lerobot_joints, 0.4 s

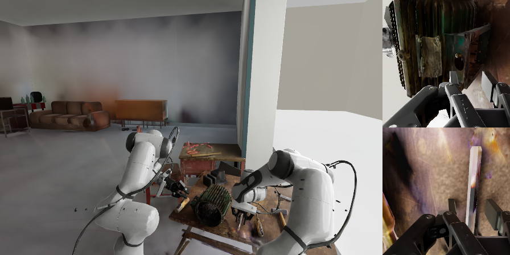R joints -4 42 28 -107 -25 146 35, 592 -34 18, 3 10 -99, -3 99 10, 44. L joints 9 38 18 -106 -68 92 60, 570 322 118, 9 -90 -42, 2 42 -91, 37. Camera -499 -203 840, 89 41 -22, 42 -91 0
{"right_j1.pos": -4.4, "right_j2.pos": 42.3, "right_j3.pos": 28.5, "right_j4.pos": -106.8, "right_j5.pos": -24.8, "right_j6.pos": 146.2, "right_j7.pos": 34.8, "right_grip.pos": 50, "left_j1.pos": 9.2, "left_j2.pos": 37.9, "left_j3.pos": 17.7, "left_j4.pos": -106.5, "left_j5.pos": -68.5, "left_j6.pos": 91.8, "left_j7.pos": 60.4, "left_grip.pos": 42}

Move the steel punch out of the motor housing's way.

{"right_j1.pos": -4.5, "right_j2.pos": 42.0, "right_j3.pos": 28.7, "right_j4.pos": -107.3, "right_j5.pos": -25.0, "right_j6.pos": 146.3, "right_j7.pos": 34.7, "right_grip.pos": 4, "left_j1.pos": 9.2, "left_j2.pos": 37.9, "left_j3.pos": 17.7, "left_j4.pos": -106.5, "left_j5.pos": -68.5, "left_j6.pos": 91.8, "left_j7.pos": 60.4, "left_grip.pos": 42}
